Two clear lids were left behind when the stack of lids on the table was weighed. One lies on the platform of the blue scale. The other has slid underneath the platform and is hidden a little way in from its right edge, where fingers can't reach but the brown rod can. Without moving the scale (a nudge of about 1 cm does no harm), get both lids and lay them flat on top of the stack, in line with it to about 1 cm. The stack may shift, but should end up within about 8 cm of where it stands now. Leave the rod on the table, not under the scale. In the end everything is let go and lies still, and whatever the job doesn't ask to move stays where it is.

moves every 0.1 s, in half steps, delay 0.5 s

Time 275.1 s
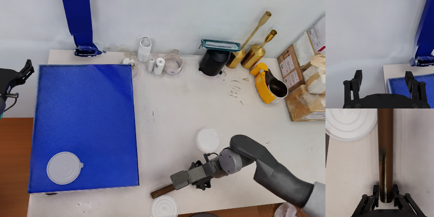C565 R567715281484598493460500592021e634615240 L431661346500529596600501499072e439684215

hold
hold
hold
hold
hold
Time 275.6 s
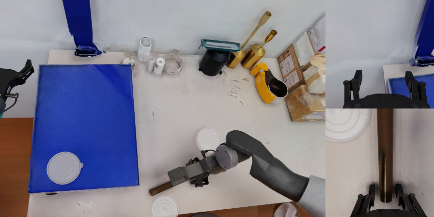C565 R566715283485599493460500592035e633615242 L431661346500529596600501499072e439684215

R500474500
R500448498502498500500
R503454490511488511500
R508474479518480520500
R515490469518480522500
R514494465518480524500
R514498463518480524500
R514498463518480522500
R512500459520482522500
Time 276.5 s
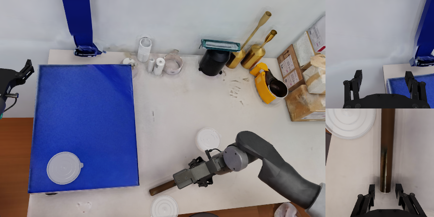C565 R567707281478597498453491588035e635614232 L431661346500529596600501499072e439684215

R511500457522482522500
R503500450522486522500e478464423
R499502450524492523500e475456431
R490504439526500519500
R477506433528510517500
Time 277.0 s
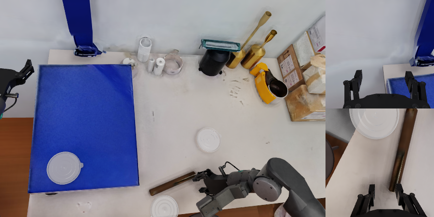C565 R570706273454588511440460570035e634611204 L431661346500529596600501499072e439684215

R465504430526514517500e491400527
R462508420525514515500e498428538
R460510419523514514500
R461510430520516516500
R477508453511510511500e521516546
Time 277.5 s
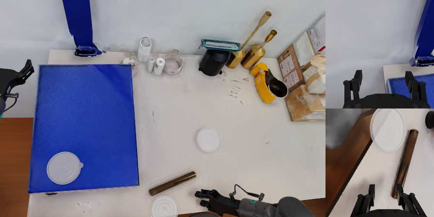C565 R568705263440574531447435555035e630604190 L431661346500529596600501499072e439684215

R477514467511510509500e538540600
R475518473517512508500
R472522463511510509500
R479514468503502506500
R486514478502502504500
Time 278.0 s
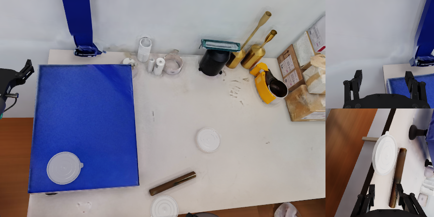C565 R561707249438557554462418544035e631597199 L431661346500529596600501499072e439684215

R491514493506508503500
R485514490506506503500
R487512491506504503500
R489510491506504503500
R488510495506504505500e492542501
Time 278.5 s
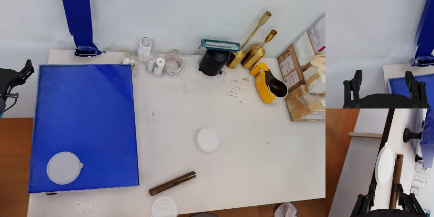C565 R557709246441546566471411536035e636613225 L431661346500529596600501499072e439684215

R488510495506504505500e493538489
R494506497
R496504498
hold
hold
